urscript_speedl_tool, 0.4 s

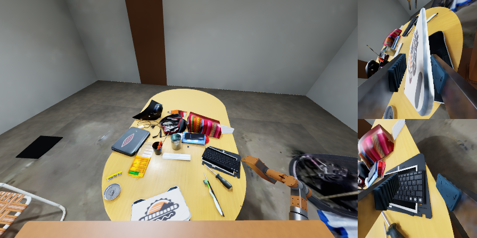R 462 735 447, -10 69 72, 73 54 -41, 58. L -140 673 82, 61 47 64, 26 65 -72, 35. Base. Camera 820, 1 63 78, 100 -1 0

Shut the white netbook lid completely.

speedl(in_tool([0.000, 0.000, 0.000, 0.00, 0.00, 0.00]), a=5) # right
rq_move(87) # right
speedl(in_tool([-0.013, 0.056, 0.011, 0.10, -0.07, 0.14]), a=5) # left
rq_move(153) # left
set_base([0.000, 0.000, 0.000])
